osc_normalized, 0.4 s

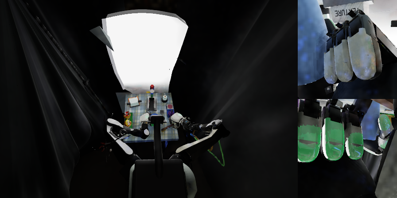R 331 -181 38, -29 63 -72, -90 -44 -3, 26, tips 49 103 68, 59 60 78, 27 85 -5, 45 78 -12, 57 80 -32. L 383 -12 51, 36 -87 -34, 93 38 2, 70, tips 33 -122 76, 39 -28 84, 18 -76 6, 34 -76 -8, 49 -75 -21. Camera -171 38 1256, 55 -1 -84, -1 -100 0

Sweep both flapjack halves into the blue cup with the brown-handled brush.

[0.003, -0.003, -0.001, -0.004, -0.003, 0.001, 0.31, 0.000, 0.000, 0.000, 0.000, 0.000, 0.000, 0.000, 0.000, 0.000, 0.000, 0.000, 0.000, 0.000, 0.000, 0.000, 0.000, -0.005, 0.001, -0.009, -0.009, 0.005, -1.00, -0.014, -0.056, -0.002, -0.010, 0.055, 0.005, 0.000, 0.000, 0.000, 0.000, 0.000, 0.000, 0.000, 0.000, 0.000]
